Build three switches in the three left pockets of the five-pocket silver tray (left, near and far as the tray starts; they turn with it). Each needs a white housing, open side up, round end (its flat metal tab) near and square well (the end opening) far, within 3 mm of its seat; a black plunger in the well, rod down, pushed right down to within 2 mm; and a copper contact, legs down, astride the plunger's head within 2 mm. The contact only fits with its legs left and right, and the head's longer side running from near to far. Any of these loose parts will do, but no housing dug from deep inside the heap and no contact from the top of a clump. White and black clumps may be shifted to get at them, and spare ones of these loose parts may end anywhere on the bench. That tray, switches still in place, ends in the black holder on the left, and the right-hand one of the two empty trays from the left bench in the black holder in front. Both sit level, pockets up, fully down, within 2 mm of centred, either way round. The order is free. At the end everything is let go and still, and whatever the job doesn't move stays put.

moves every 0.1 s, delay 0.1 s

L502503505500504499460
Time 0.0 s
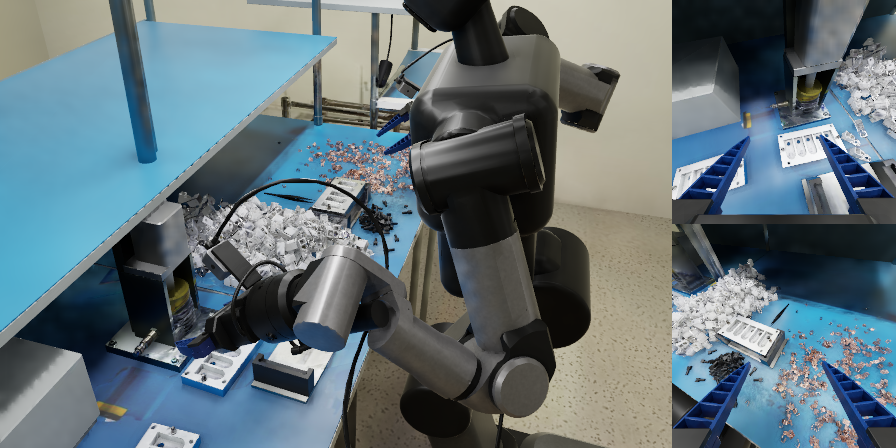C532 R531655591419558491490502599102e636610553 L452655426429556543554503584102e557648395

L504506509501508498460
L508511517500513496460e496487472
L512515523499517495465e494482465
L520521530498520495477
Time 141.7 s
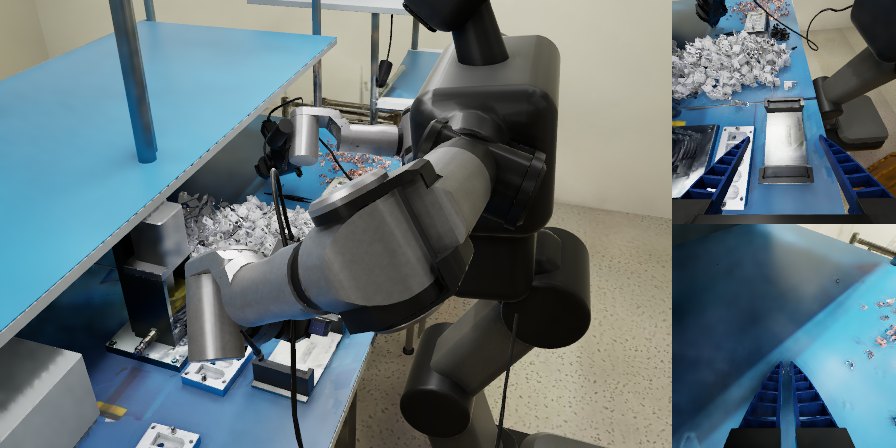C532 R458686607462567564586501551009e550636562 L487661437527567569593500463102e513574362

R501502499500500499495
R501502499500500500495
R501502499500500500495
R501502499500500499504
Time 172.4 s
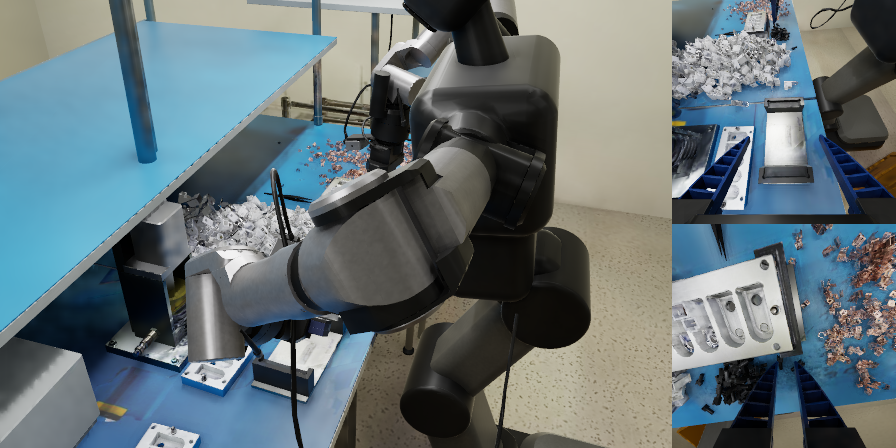C532 R529682570488599503551504586022e580569596 L487661437527567569593500463102e513574362

R496500500502498498500
R496499499
R498499501
R498499501
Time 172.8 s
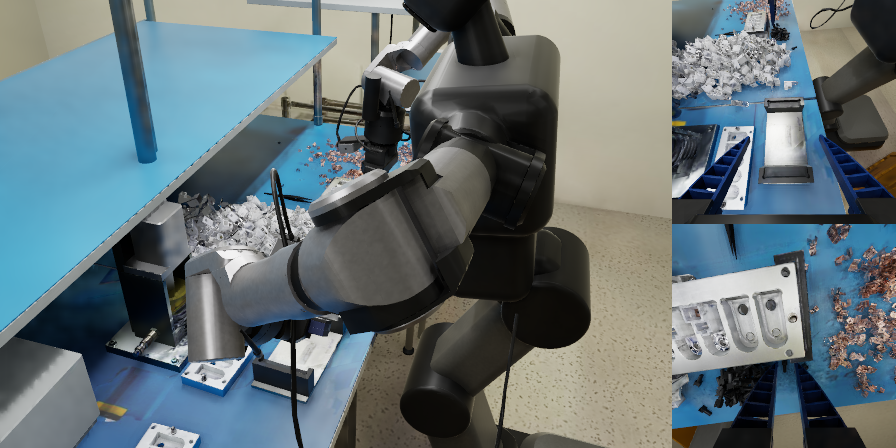C532 R527682569491599505548500588023e576572596 L487661437527567569593500463102e513574362

hold
hold
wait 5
R501497501501505499500
R503494501501510498500
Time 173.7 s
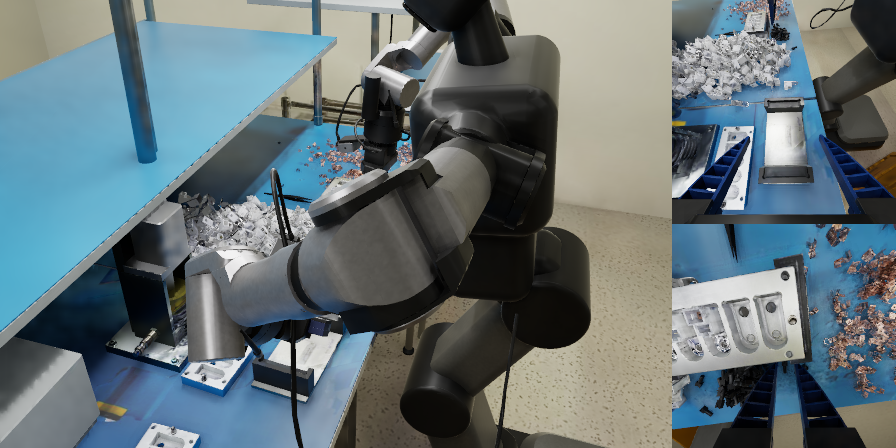C532 R527682570491599505550500587022e576571596 L487661437527567569593500463102e513574362

R504489499501516498500
R505486498502521498500
R504484494502527498500
R504483489501531498500
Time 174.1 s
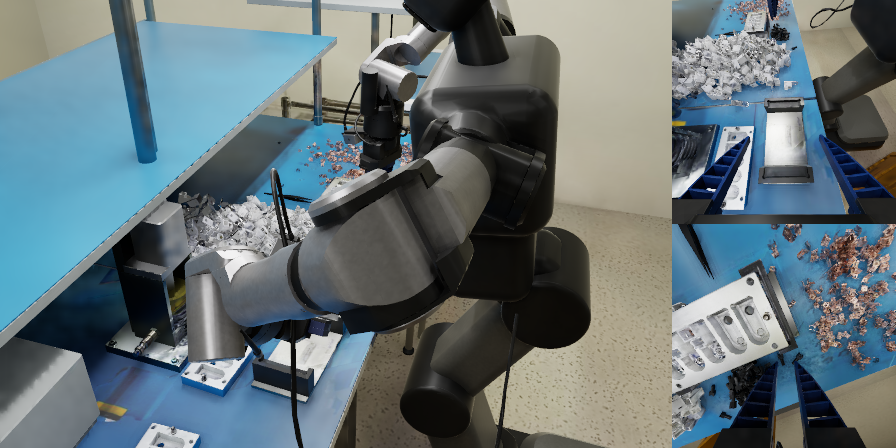C532 R529677570497600509573496569023e575571596 L487661437527567569593500463102e513574362

R501486480500531498500
R499489475500531498500
R499493470499530498500
R498495468499529498500e473503497
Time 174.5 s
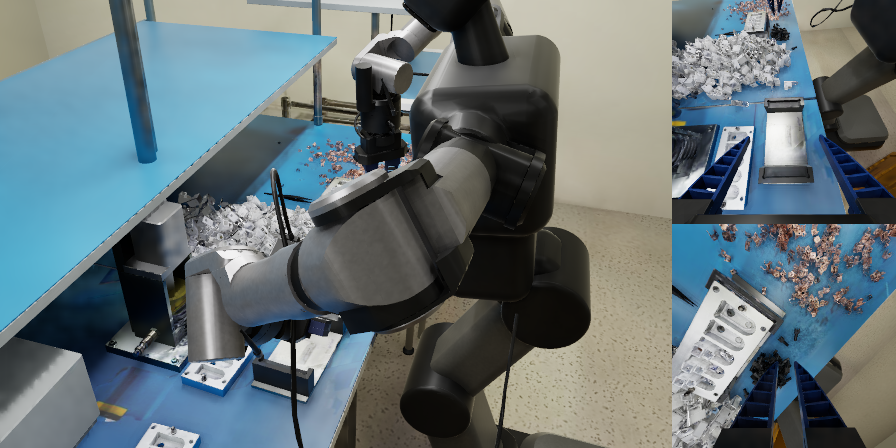C532 R530672562505599509597493525023e570572596 L487661437527567569593500463102e513574362

R498497465500529498500e469503495
R498498465500529498500
R499501464499529497500
R498502465500529497500
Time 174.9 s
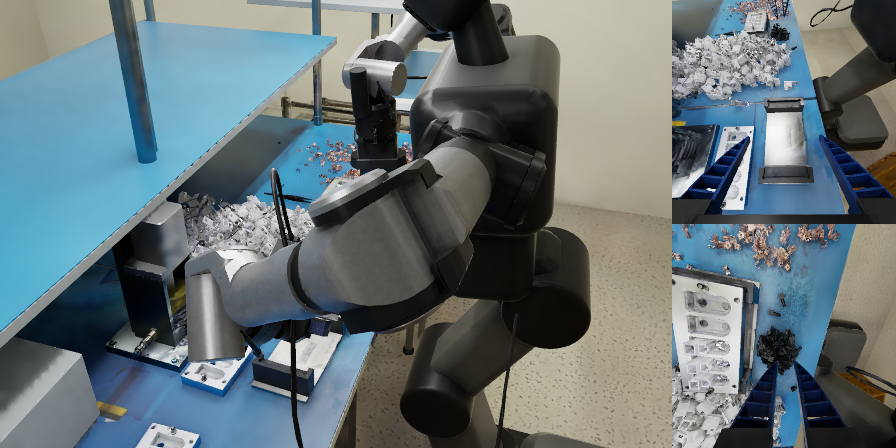C532 R529671548512599505597490478023e559574594 L487661437527567569593500463102e513574362

R498503465501529497500
R498505466501530497500
R499509469502530497500
R499512472503530496500e472510486
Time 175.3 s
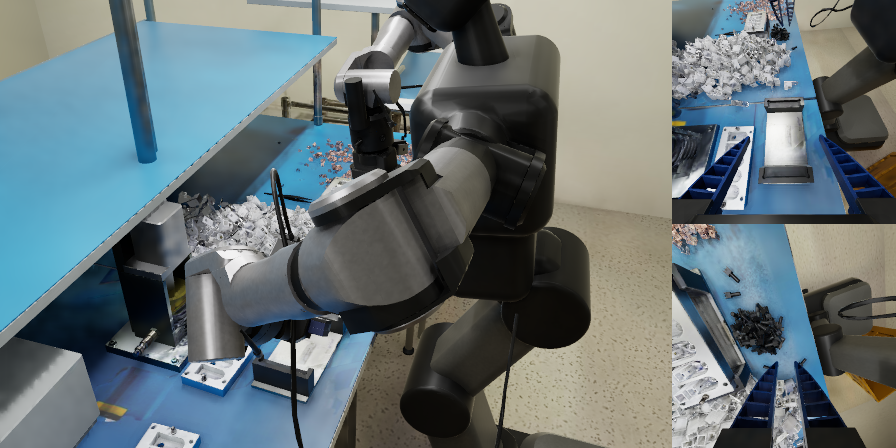C532 R528673534517599499575487435023e547580590 L487661437527567569593500463102e513574362

R501515476503528496500e475509486
R501515480504527496500
R501514485503522496500
R501513488503518497500
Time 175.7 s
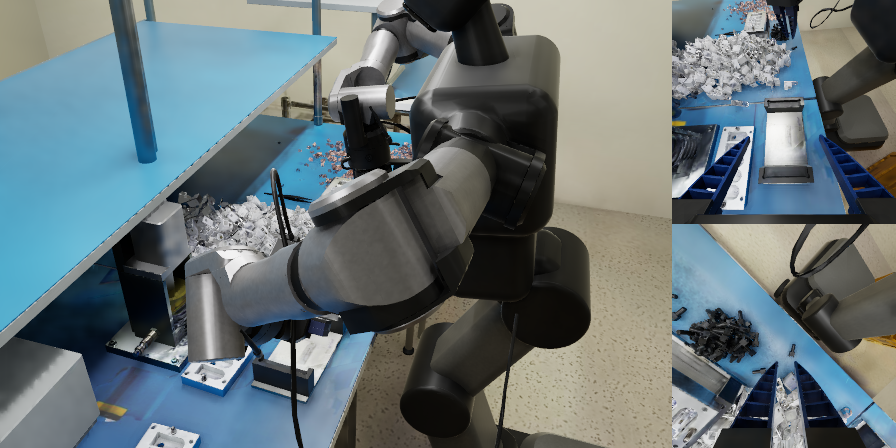C532 R528678525521598496540488409023e538584585 L487661437527567569593500463102e513574362

R502510492502513498500
R502507493501508498500
R502504497501505499500
R502502499
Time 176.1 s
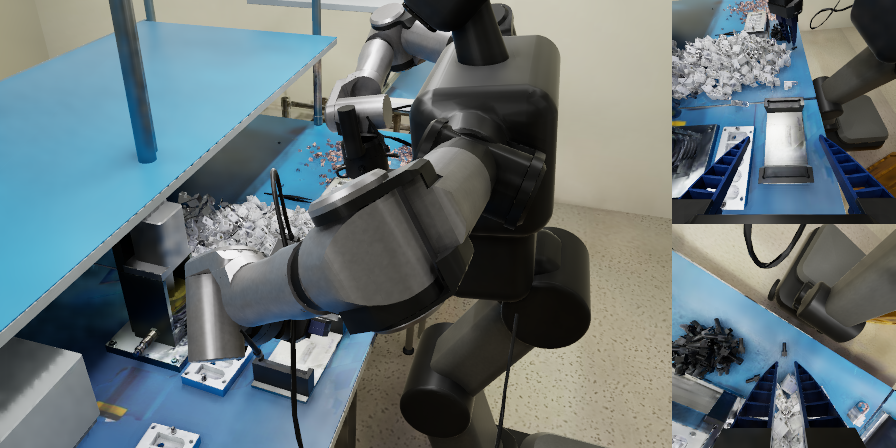C532 R527681522522597495523489403023e536587583 L487661437527567569593500463102e513574362

R503501500
R503501500
R502501500
R502501500
R502501500
R502501500
R502501500
R502501500
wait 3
R503502501
R504504502
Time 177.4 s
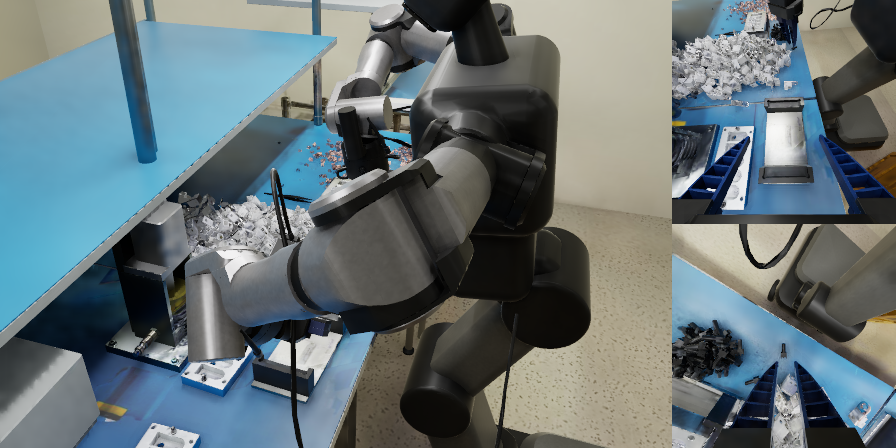C532 R528682521522597495523490403023e535588583 L487661437527567569593500463102e513574362

R504506502
R504508502
R503507501
R501506500
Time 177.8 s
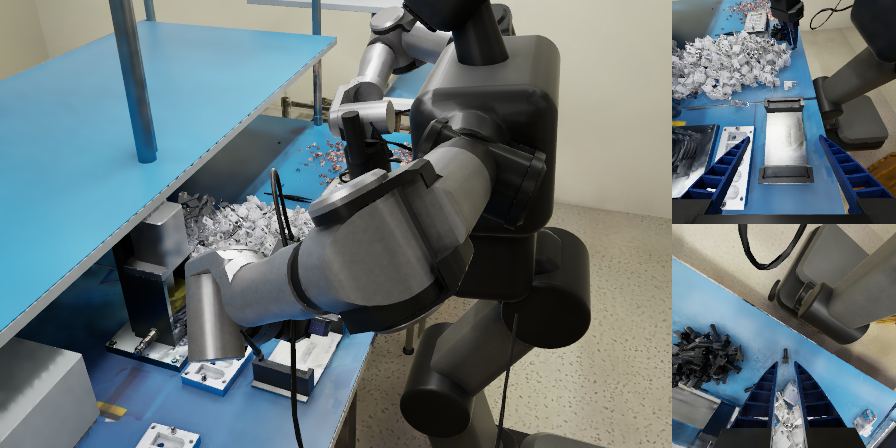C532 R529684522522597495523490403023e536589583 L487661437527567569593500463102e513574362

R500505500
R500504500
R500503500e503508501
R499502500e503508501
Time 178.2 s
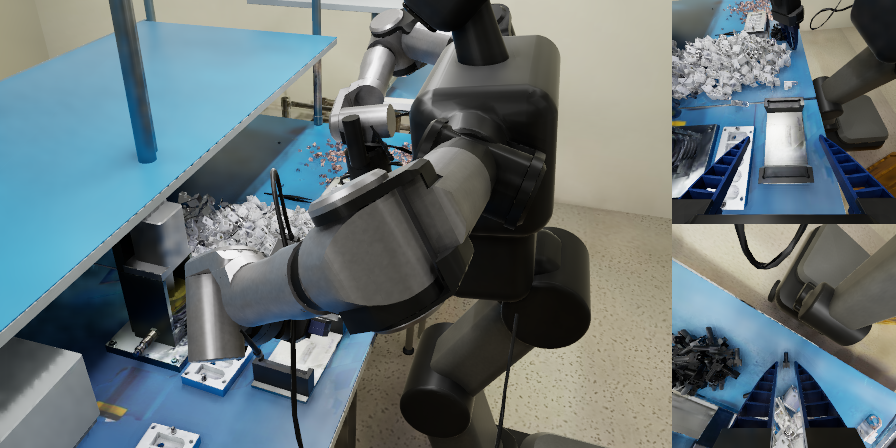C532 R530686522522597495523490403023e536590583 L487661437527567569593500463102e513574362

hold
hold
R498500499500500500494
R498500499500500500494
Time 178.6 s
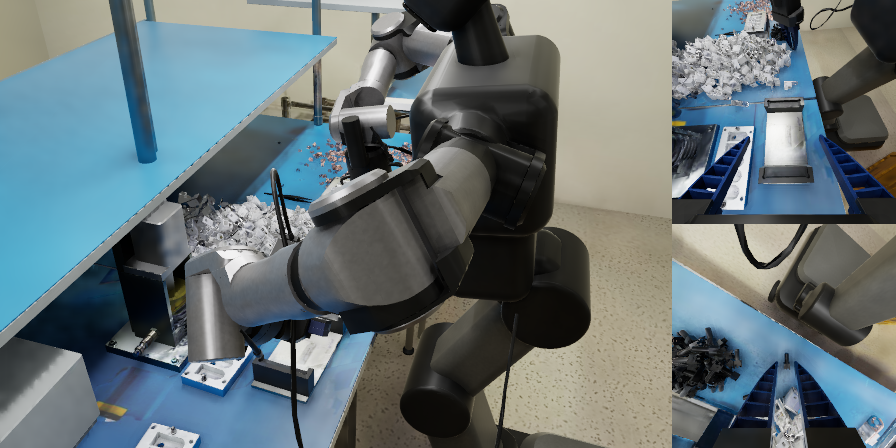C532 R530687523523597495523490403022e537592583 L487661437527567569593500463102e513574362

R499500499499500500489
R499500499499500500490
R500500500500500500492
R500499500500500500495
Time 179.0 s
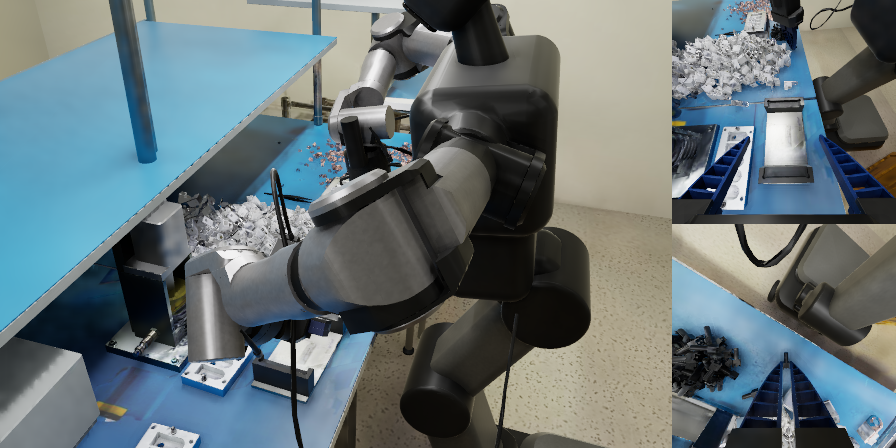C532 R530687522523597495523489403009e537592583 L487661437527567569593500463102e513574362

R500499500500500500495
R500499500500500500495
R500499500500500500495
R500499500500500500504
hold
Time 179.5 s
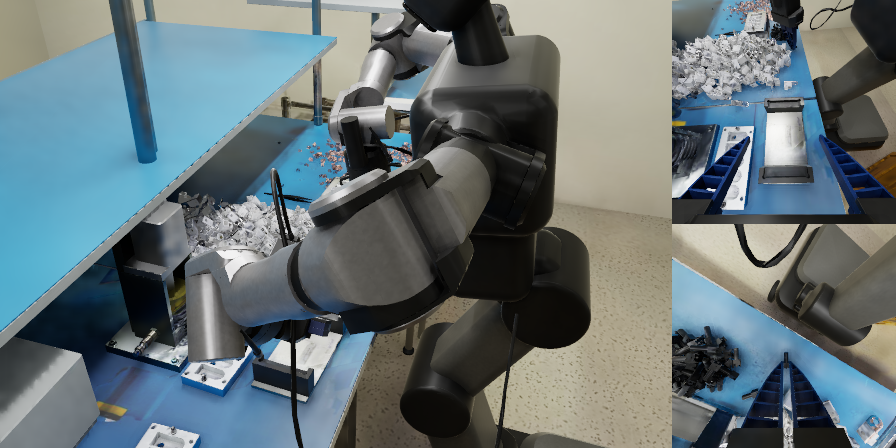C532 R530687522523597495523489403007e537592583 L487661437527567569593500463102e513574362

hold
hold
R499498501
R498496501
R497493501
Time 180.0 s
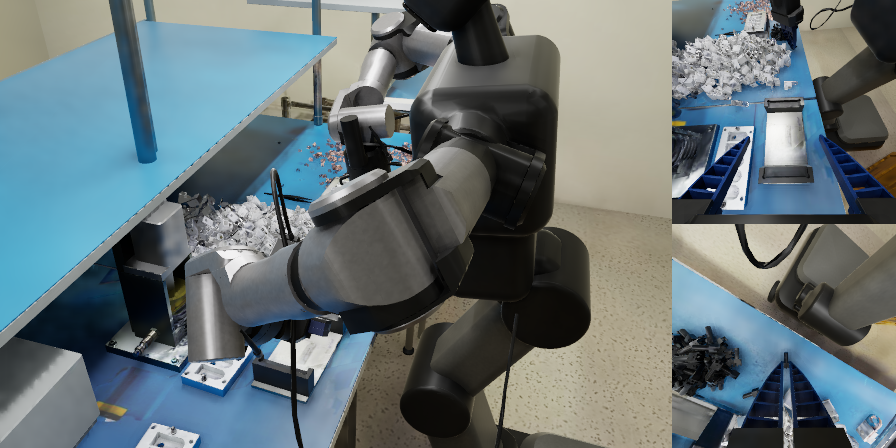C532 R530686522523597495523489403007e537592583 L487661437527567569593500463102e513574362

R497491500
R496490500
R495489501
R506490506498494499500
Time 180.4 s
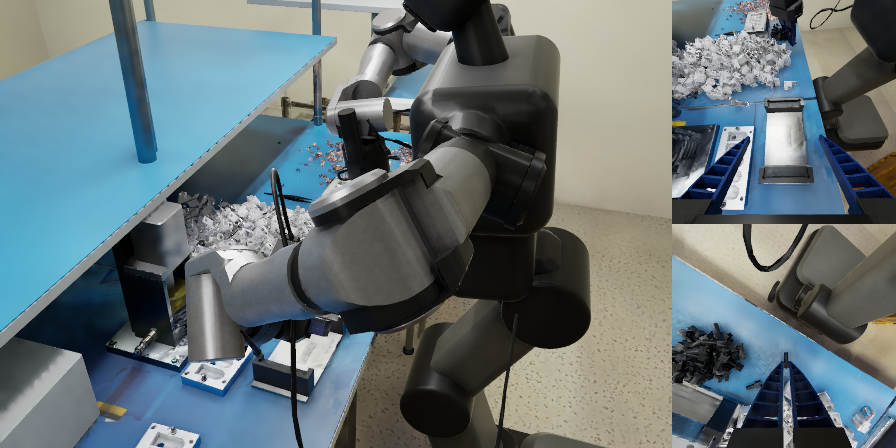C532 R529682523523597495523489403008e537589584 L487661437527567569593500463102e513574362

R516492509497487497500
R528492520498485495500
R536492530499484495500
R534495544501486495500
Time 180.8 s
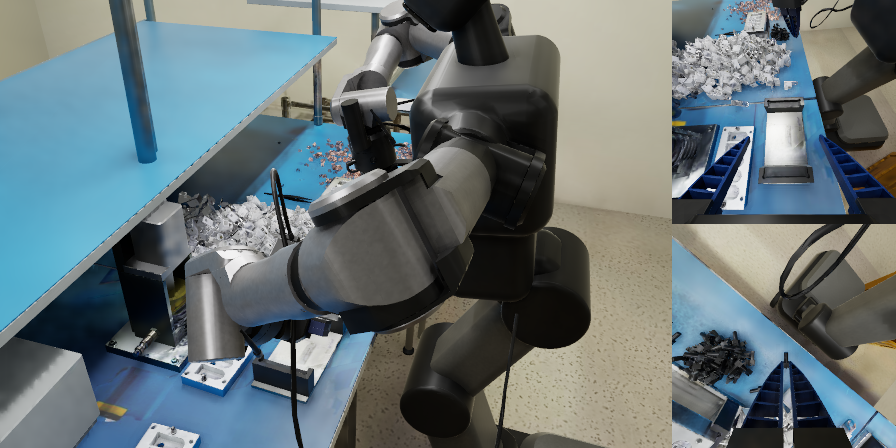C532 R536678529528596496541485410007e543585587 L487661437527567569593500463102e513574362

R529497552503489496500
R520501557503491499500
R514504558502491500500
R504509550501493503500
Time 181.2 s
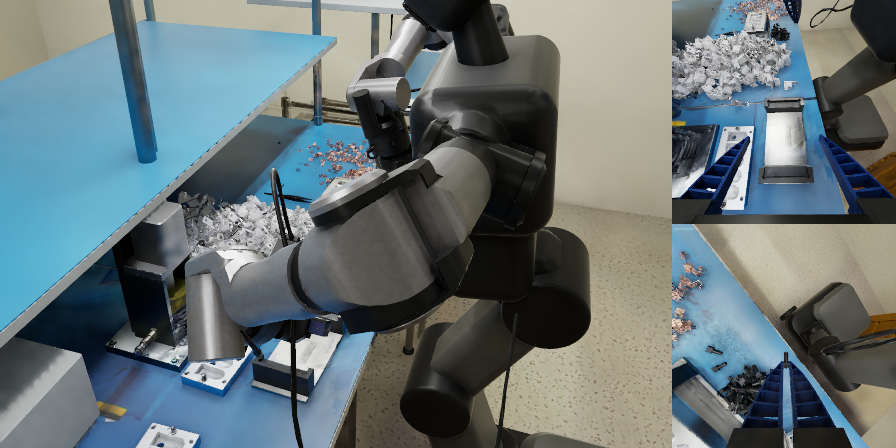C532 R546677550531595505557485419007e558578594 L487661437527567569593500463102e513574362

R495514541500494505500
R494514530499494505500
R493512523499495504500
R497511512
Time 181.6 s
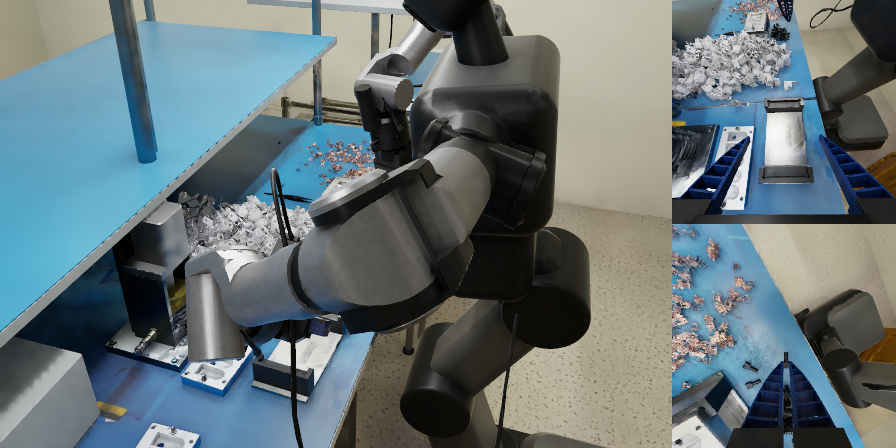C532 R543682565523597507567489427007e569574596 L487661437527567569593500463102e513574362

R501511505
R502508500
R502506500
R501504500
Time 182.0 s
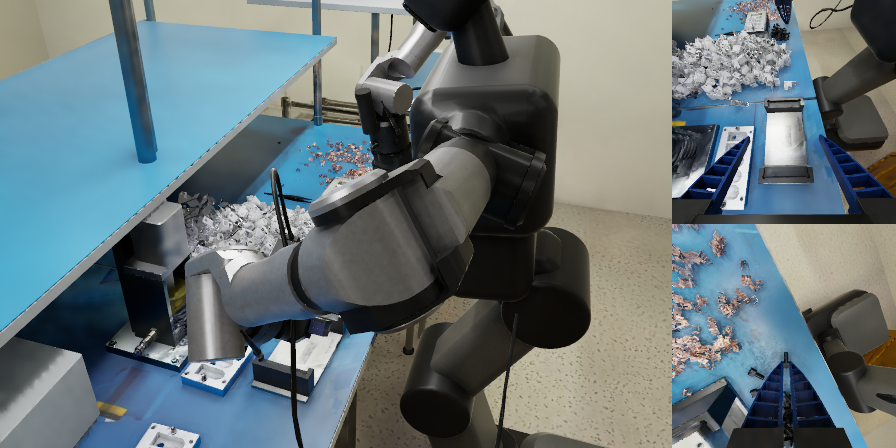C532 R543685567522597507568490427007e569575596 L487661437527567569593500463102e513574362

R501504500
R500503500
R501502500
hold
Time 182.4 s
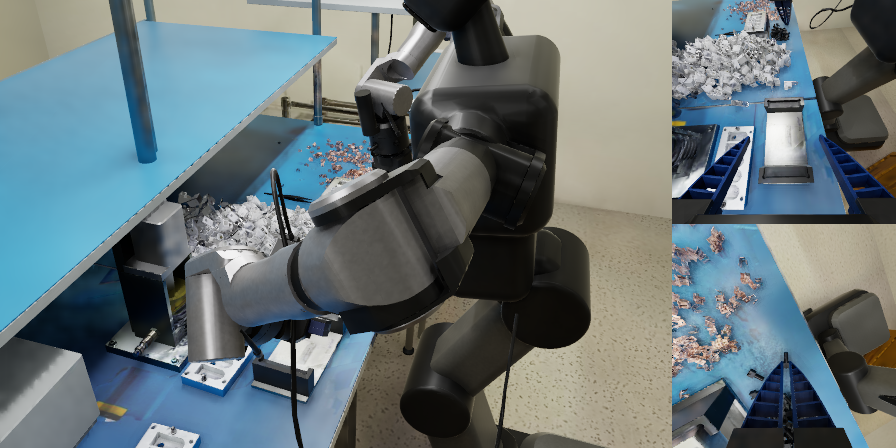C532 R543686567522597507568490427007e569576596 L487661437527567569593500463102e513574362

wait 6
R500500500500500500514
R500500500500500500513
R500500500500500500508
hold
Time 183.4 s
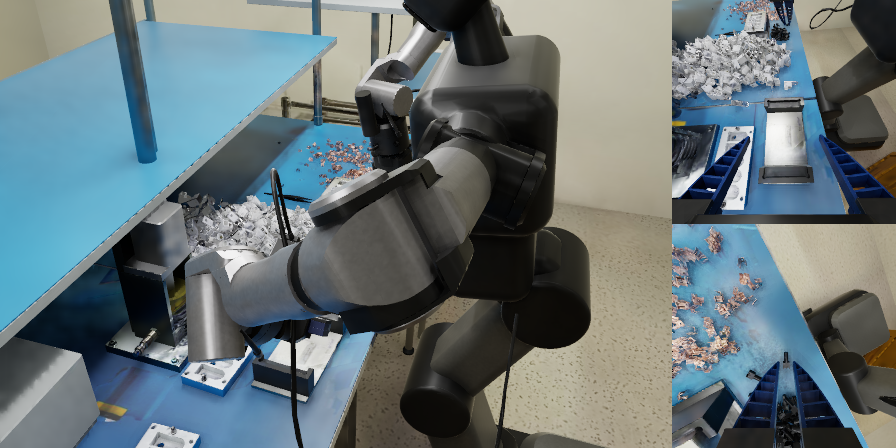C532 R543686567523597507568490427019e569576596 L487661437527567569593500463102e513574362

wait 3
R500499500
R500497500
R500495500
R499491500
R499489500
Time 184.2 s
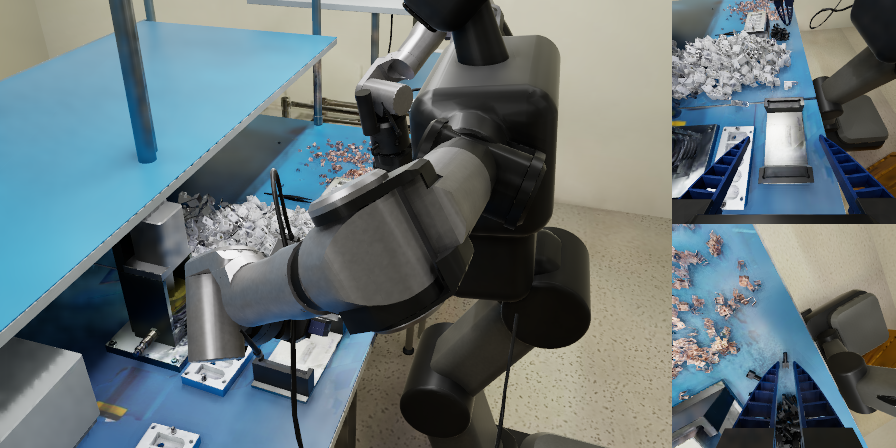C532 R544685567523597507567489427019e569575596 L487661437527567569593500463102e513574362

R498491501499492500500
R499493501498484500500
R499494501497477499500
R500494501496471498500
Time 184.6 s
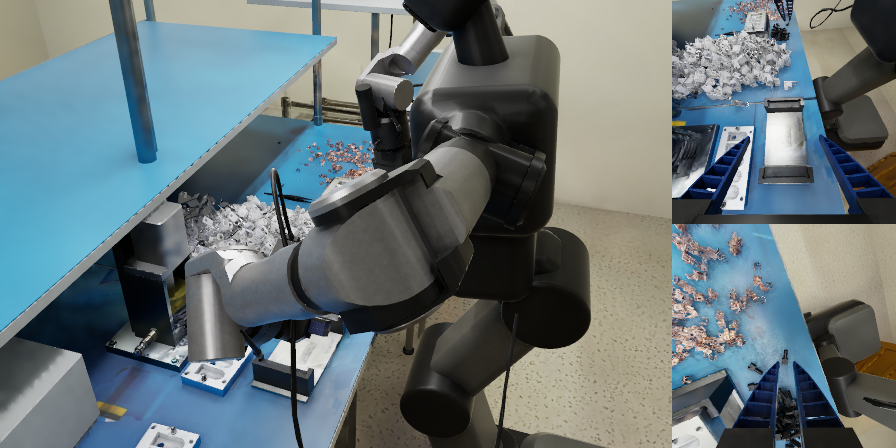C532 R543682567522597508579487440019e570574596 L487661437527567569593500463102e513574362

R499495501495469498500
R500497501495467497500
R501498501495467497500
R500498500495467497500
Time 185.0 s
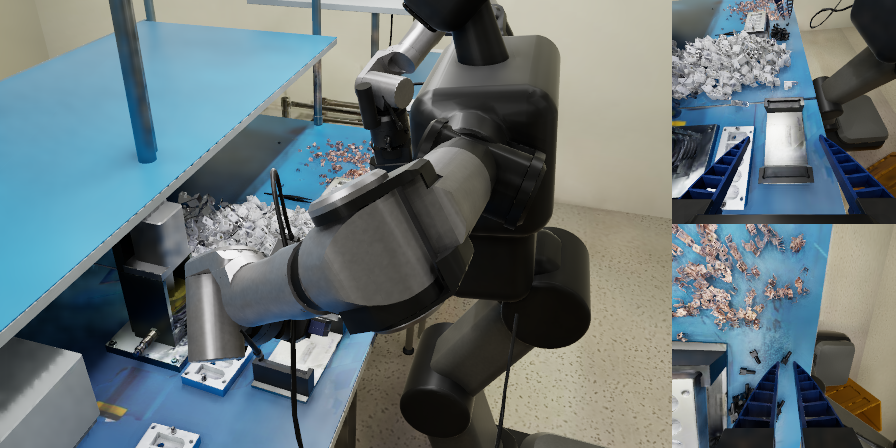C532 R543681568521597512597481484019e570573596 L487661437527567569593500463102e513574362

R500498501495467496500
R500499500495467496500
R500500500494468496500
R501500500494467496500
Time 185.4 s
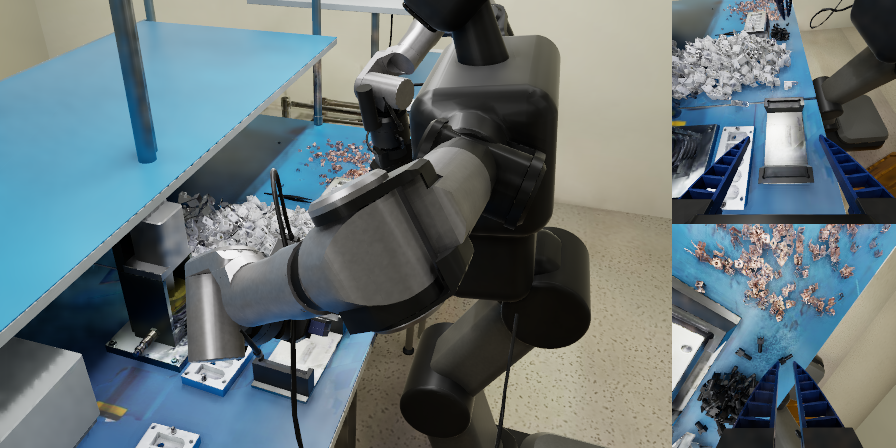C532 R544681568520597514591476534019e568573596 L487661437527567569593500463102e513574362

R500500501495468496500
R500500500495467496500e494495498
R500500500494467496500e493495498
R500499500494467495500
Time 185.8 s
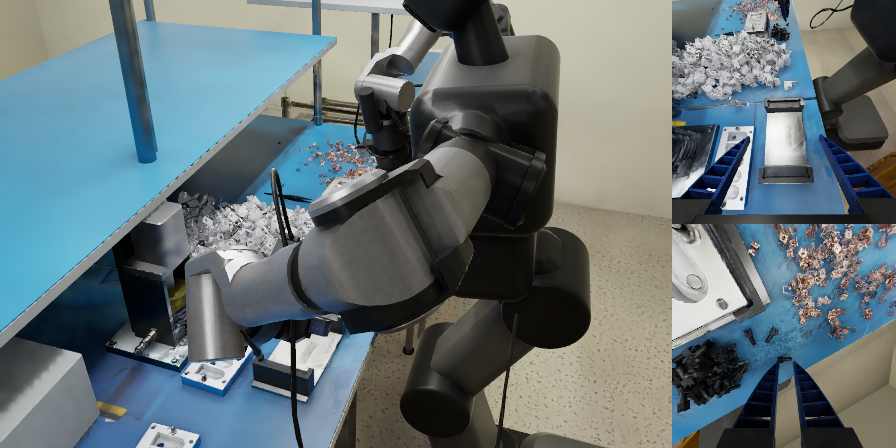C532 R544681569519597516561476575019e567573595 L487661437527567569593500463102e513574362

R499499500494468495500
R499500499494468495500
R499500499495467495500
R499500498495467495500
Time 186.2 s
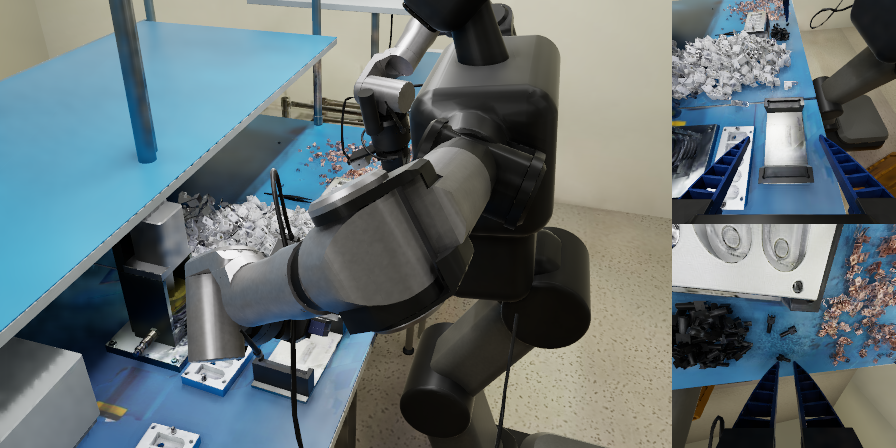C532 R544681569519597516516481597019e565572595 L487661437527567569593500463102e513574362

R499500497494467495500
R499501498494467495500
R499501498494470495500
R499500497494472495500
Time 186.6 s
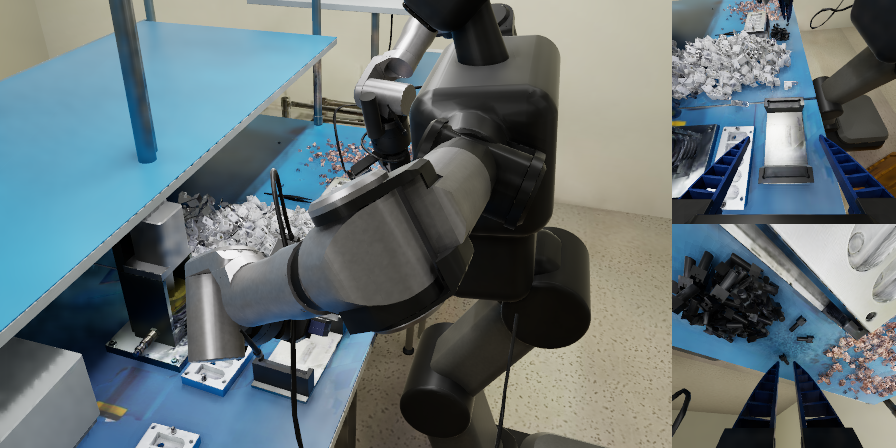C532 R544682568518597517466490593019e563573595 L487661437527567569593500463102e513574362

R499500497495477497500
R499501497497481497500
R500500498498486498500e494497498
R499500499498490499500
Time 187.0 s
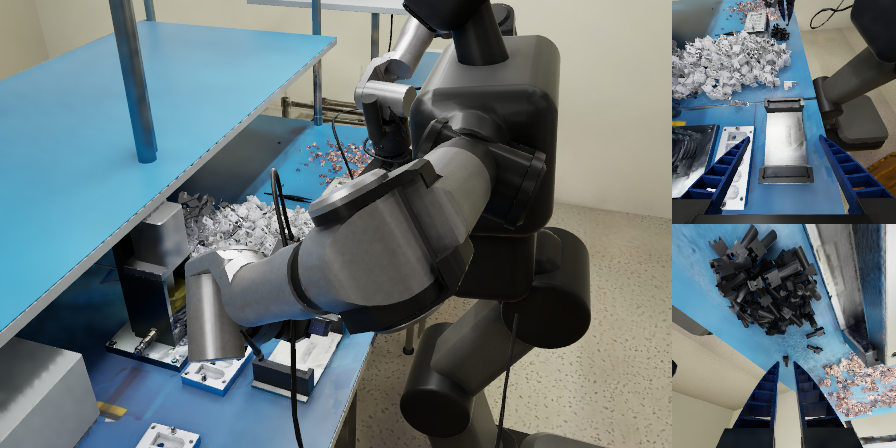C532 R543682567518597516438498578019e561573594 L487661437527567569593500463102e513574362

R499499500499495499500
hold
hold
hold
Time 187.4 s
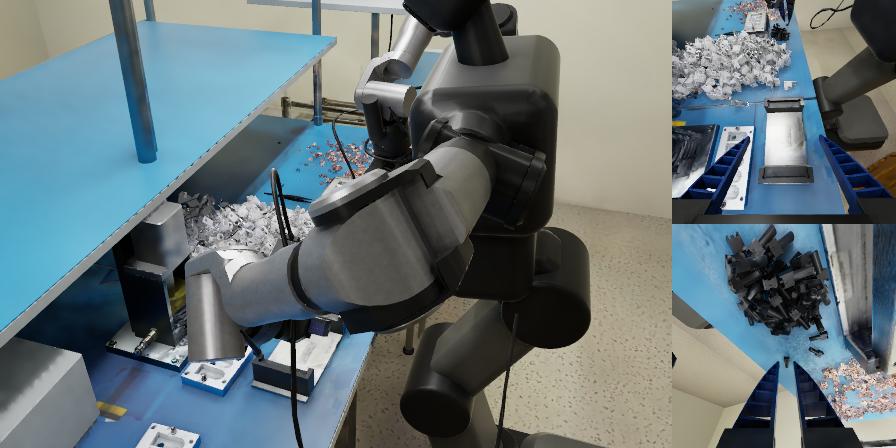C532 R543682567518597516433500574019e560572594 L487661437527567569593500463102e513574362

hold
R500502500
R500504501
R501507501
R501509500500499500500
R502509499
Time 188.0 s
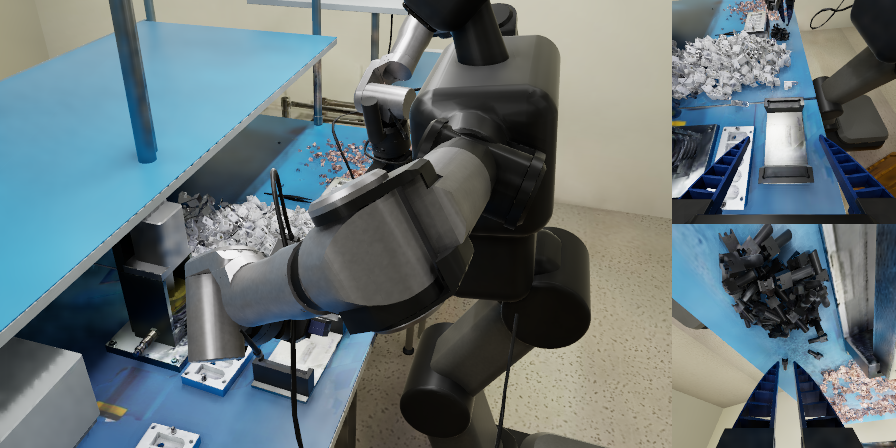C532 R543684567518597517432500573019e560573594 L487661437527567569593500463102e513574362

R502507499
R501505500
R501504500
R501503500
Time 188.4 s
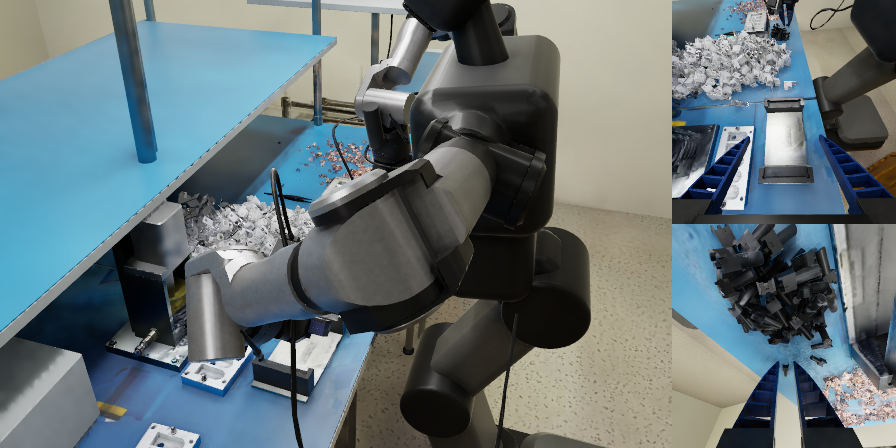C532 R543686567517597517432500573019e559575594 L487661437527567569593500463102e513574362

R501503500
hold
hold
R500500500
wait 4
R501500499
R501500499500499500494
R501500499500499500494
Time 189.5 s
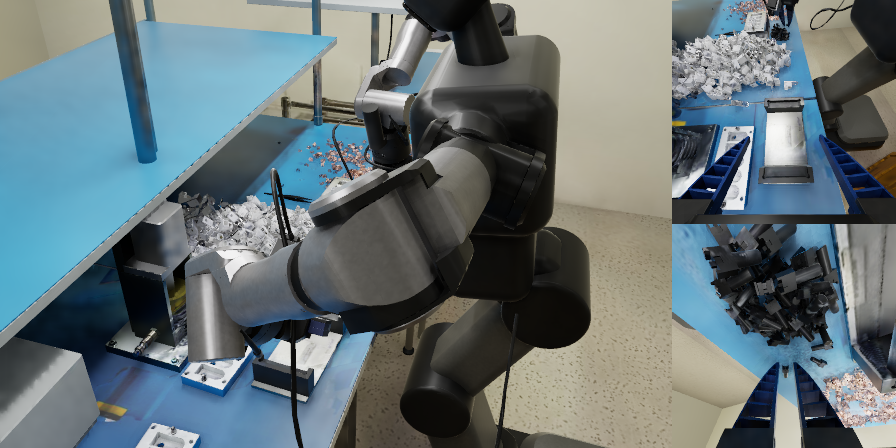C532 R543687567517597517432500573017e558575594 L487661437527567569593500463102e513574362

R502500499500500500491
R502500500500500500492
R501500500500500500494
R501500500500500500495
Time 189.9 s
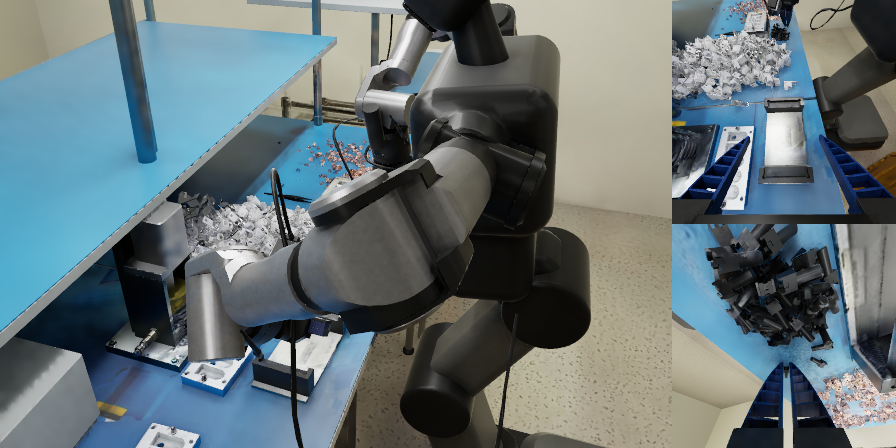C532 R543687567517597517432499573007e558575594 L487661437527567569593500463102e513574362

R501500500500500500495
R501500500500500500495
R501500500500500500504
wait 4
R500498499
R499496499
R498493498
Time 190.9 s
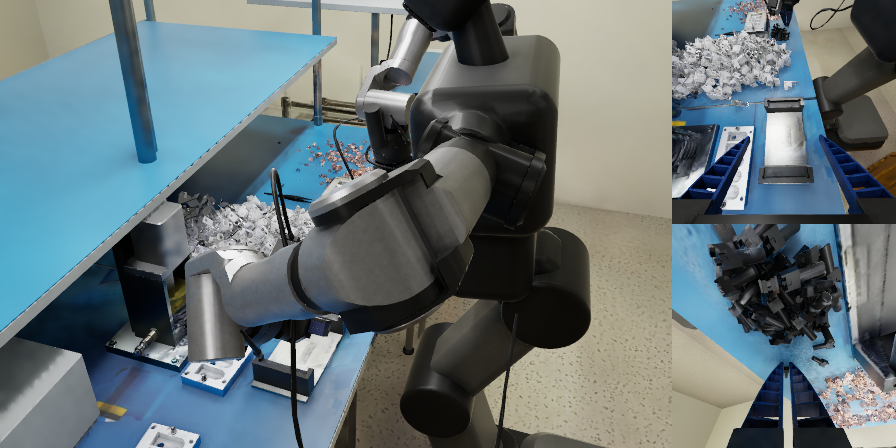C532 R544686567518597517432500573007e559575594 L487661437527567569593500463102e513574362

R496491498
R495488498
R494487498
R488490509505501504500
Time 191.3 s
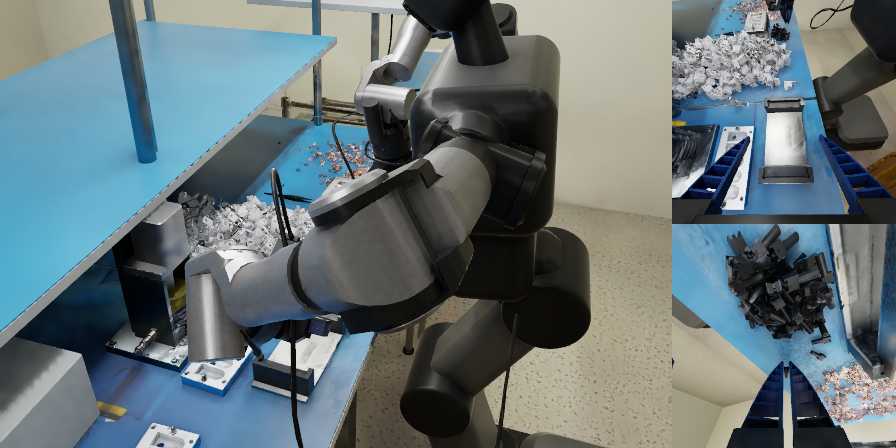C532 R543683566518597517432500573007e559573594 L487661437527567569593500463102e513574362

R482494521510502508500
R476494531515503512500
R473493537518504515500
R470494536518504518500
